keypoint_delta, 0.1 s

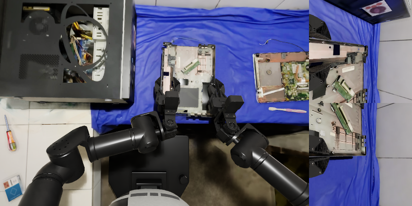R 290 776 166, 4 50 86, 100 0 -4, 5. L 77 775 174, 4 50 87, 100 0 -4, 50. Camera 843, 3 100 8, 100 -3 0

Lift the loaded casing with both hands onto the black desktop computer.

R497488501505499501495499501 L497489501459499501541499498
